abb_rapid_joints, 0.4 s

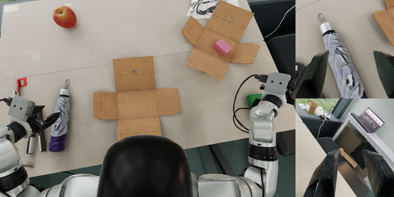R joints -10 -51 -17 -12 25 46 -27, 307 -437 153, 70 -69 -15, -51 -64 57, 31. L joints 13 60 54 -22 -17 66 -74, 212 316 121, 66 -31 -68, -37 -93 7, 58. Camera 76 3 671, 31 0 -95, 0 -100 0
T_ROB_R: MoveAbsJ [-9.8,-51.2,-16.7,-12.1,25.3,46.2,-27.0], vmax, fine, tool0;
T_ROB_R: g_MoveTo 31.0;
T_ROB_L: MoveAbsJ [12.9,60.3,54.1,-21.7,-16.8,66.5,-73.7], vmax, fine, tool0;
T_ROB_L: g_MoveTo 57.8;

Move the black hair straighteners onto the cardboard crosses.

T_ROB_R: MoveAbsJ [-2.0,-55.7,-17.7,-11.9,20.0,35.2,-16.1], vmax, fine, tool0;
T_ROB_R: g_MoveTo 32.2;
T_ROB_L: MoveAbsJ [16.6,58.1,58.0,-18.8,-12.9,68.8,-69.8], vmax, fine, tool0;
T_ROB_L: g_MoveTo 57.7;
